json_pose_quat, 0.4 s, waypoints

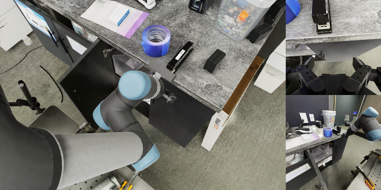R 657 -52 -1, 52 -3 -85, -7 -100 -1, 85. Camera 319 -217 713, 35 26 -90, 60 -80 0
{"arm": {"position": [0.657, -0.052, -0.001], "rotation": [0.006, 0.962, -0.035, 0.270], "gripper": 0.085}}

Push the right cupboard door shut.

{"arm": {"position": [0.657, -0.054, 0.003], "rotation": [0.007, 0.961, -0.034, 0.273]}}
